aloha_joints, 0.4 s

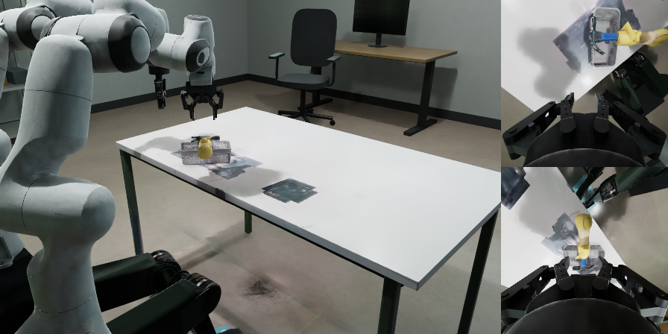R joints 28 25 -1 -88 9 128 108, 653 110 201, 18 22 -96, -77 64 0, 60. L joints 18 26 -8 -82 -1 102 5, 657 358 197, -8 -10 -99, -64 -76 13, 44. Camera -228 -992 608, 65 65 -39, 71 -71 -1
[0.306, 0.454, -0.147, -1.428, -0.020, 1.782, 0.089, 0.52, 0.495, 0.436, -0.025, -1.540, 0.158, 2.237, 1.877, 0.70]

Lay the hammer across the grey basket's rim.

[0.306, 0.454, -0.147, -1.428, -0.020, 1.782, 0.089, 0.53, 0.499, 0.435, -0.028, -1.540, 0.157, 2.235, 1.878, 0.71]
